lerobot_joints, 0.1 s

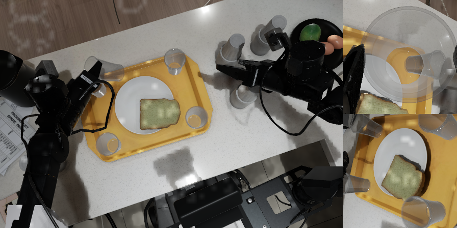R joints 16 74 -63 3 15 34, 383 -198 267, 71 50 -50, 7 -76 -65, 101. L joints -22 108 -108 19 -5 -37, 522 129 238, 69 -46 -56, 1 -76 65, 66. Camera 239 30 865, 16 -7 -99, -40 -92 0
{"right_j1.pos": 15.8, "right_j2.pos": 74.3, "right_j3.pos": -63.2, "right_j4.pos": 3.5, "right_j5.pos": 15.2, "right_j6.pos": 34.4, "right_grip.pos": 100, "left_j1.pos": -22.2, "left_j2.pos": 108.0, "left_j3.pos": -108.2, "left_j4.pos": 18.7, "left_j5.pos": -4.8, "left_j6.pos": -37.5, "left_grip.pos": 65}

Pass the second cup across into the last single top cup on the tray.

{"right_j1.pos": 17.0, "right_j2.pos": 70.2, "right_j3.pos": -61.9, "right_j4.pos": 7.8, "right_j5.pos": 10.8, "right_j6.pos": 25.9, "right_grip.pos": 100, "left_j1.pos": -20.6, "left_j2.pos": 110.1, "left_j3.pos": -113.2, "left_j4.pos": 23.2, "left_j5.pos": -1.7, "left_j6.pos": -28.7, "left_grip.pos": 64}
